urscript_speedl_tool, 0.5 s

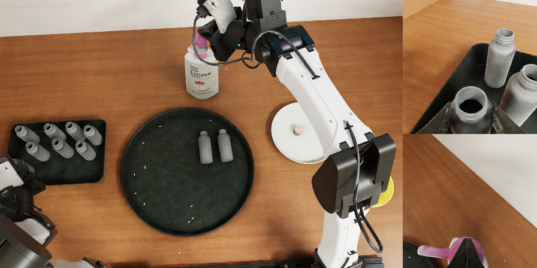R -10 614 493, -71 51 49, 57 1 82, 0. L -486 814 243, -43 35 83, 89 0 46, 30. Camera 891, -2 93 37, 100 2 0

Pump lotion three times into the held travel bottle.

speedl(in_tool([0.000, 0.000, 0.000, 0.00, 0.00, 0.00]), a=5) # right
rq_move(254) # right
speedl(in_tool([0.001, 0.000, 0.001, 0.00, 0.00, 0.00]), a=5) # left
rq_move(255) # left
